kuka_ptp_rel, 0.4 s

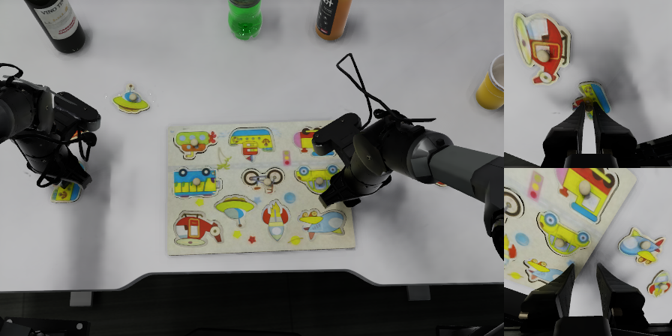R joints 32 106 -49 -2 36 -1, 254 -162 23, 2 1 -100, 53 -85 0, 33. L joints -2 108 -53 6 45 27, 277 316 18, -13 9 -99, -55 -84 0, 12. Camera 5 1 853, 32 0 -95, 0 -100 0

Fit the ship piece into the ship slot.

R: PTP_REL {A1 -0.01, A2 2.38, A3 -0.02, A4 -0.23, A5 0.03, A6 0.29}
R: GRIP(33.6)
L: PTP_REL {A1 -0.91, A2 -4.11, A3 -3.68, A4 -1.01, A5 7.57, A6 -2.78}
L: GRIP(0.0)
